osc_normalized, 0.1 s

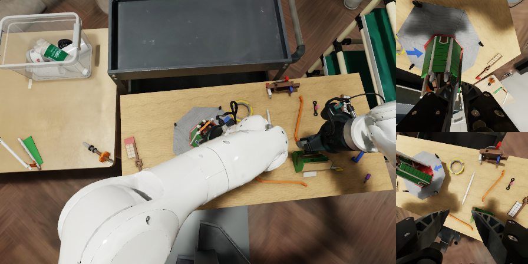R 422 -292 225, 11 23 -97, 33 -93 -18, 45. L 454 6 187, 22 46 -86, -74 65 15, 3. Camera 308 22 861, 24 -1 -97, -4 -100 0

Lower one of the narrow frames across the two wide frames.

[0.000, 0.000, 0.000, 0.000, 0.000, 0.000, -0.20, -0.002, 0.003, -0.018, 0.000, 0.000, 0.000, 1.00]
